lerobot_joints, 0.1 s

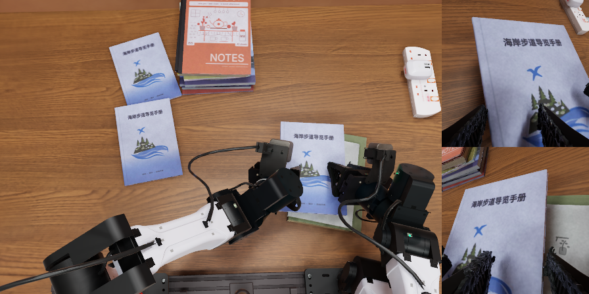R joints -14 41 19 -25 -28 4, 240 -232 120, 73 29 -63, 4 -93 -38, 43. L joints -64 96 48 8 -18 -44, 245 -117 110, 60 -52 -62, -33 -86 40, 43. Camera 32 35 897, 32 -1 -95, -3 -100 0
{"right_j1.pos": -14.0, "right_j2.pos": 41.2, "right_j3.pos": 19.0, "right_j4.pos": -25.3, "right_j5.pos": -28.0, "right_j6.pos": 4.1, "right_grip.pos": 49, "left_j1.pos": -63.9, "left_j2.pos": 95.9, "left_j3.pos": 48.3, "left_j4.pos": 7.5, "left_j5.pos": -18.0, "left_j6.pos": -43.7, "left_grip.pos": 48}

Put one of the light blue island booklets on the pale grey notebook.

{"right_j1.pos": -28.8, "right_j2.pos": 42.9, "right_j3.pos": 18.8, "right_j4.pos": -31.9, "right_j5.pos": -47.5, "right_j6.pos": -12.4, "right_grip.pos": 48, "left_j1.pos": -67.9, "left_j2.pos": 101.0, "left_j3.pos": 55.9, "left_j4.pos": 9.8, "left_j5.pos": -16.5, "left_j6.pos": -44.7, "left_grip.pos": 48}
